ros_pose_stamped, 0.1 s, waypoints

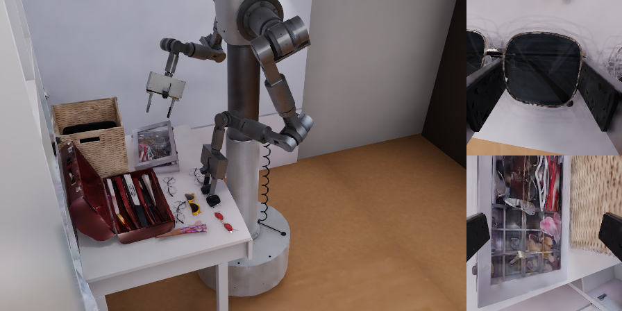R 352 -202 206, 40 35 -85, 91 -5 41, 94. L 210 194 26, 22 14 -97, 17 -98 -10, 57. Base. Camera 552 1779 1303, -23 -79 -56, -96 27 0
right_pose: {position: {x: 0.3518, y: -0.2015, z: 0.2064}, orientation: {x: 0.670, y: 0.689, z: 0.276, w: 0.020}}
right_gripper: {position: 0.0940}
left_pose: {position: {x: 0.2097, y: 0.1941, z: 0.0255}, orientation: {x: -0.988, y: -0.077, z: -0.117, w: 0.059}}
left_gripper: {position: 0.0567}
base: {forward: 0.0000, left: 0.0000, turn_left: 0.000}

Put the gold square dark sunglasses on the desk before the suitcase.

right_pose: {position: {x: 0.3524, y: -0.2014, z: 0.2065}, orientation: {x: 0.668, y: 0.689, z: 0.279, w: 0.021}}
left_pose: {position: {x: 0.2105, y: 0.1944, z: 0.0244}, orientation: {x: -0.989, y: -0.078, z: -0.113, w: 0.058}}
left_gripper: {position: 0.0619}
base: {forward: 0.0000, left: 0.0000, turn_left: 0.001}
